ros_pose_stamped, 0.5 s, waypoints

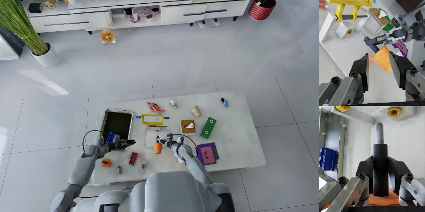R 419 28 82, 47 62 -64, -4 -70 -71, 21. L 382 205 190, 23 -90 -37, -61 -43 66, 27. Camera 69 29 1474, 42 -2 -91, -7 -100 -1
right_pose: {position: {x: 0.4194, y: 0.0285, z: 0.0816}, orientation: {x: -0.898, y: 0.110, z: -0.214, w: 0.369}}
right_gripper: {position: 0.0214}
left_pose: {position: {x: 0.3824, y: 0.2046, z: 0.1900}, orientation: {x: 0.800, y: -0.214, z: 0.277, w: 0.487}}
left_gripper: {position: 0.0270}

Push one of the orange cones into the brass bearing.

right_pose: {position: {x: 0.4279, y: 0.0313, z: 0.0617}, orientation: {x: -0.902, y: 0.142, z: -0.194, w: 0.359}}
right_gripper: {position: 0.0000}
left_pose: {position: {x: 0.3945, y: 0.2216, z: 0.1780}, orientation: {x: 0.801, y: -0.213, z: 0.278, w: 0.485}}
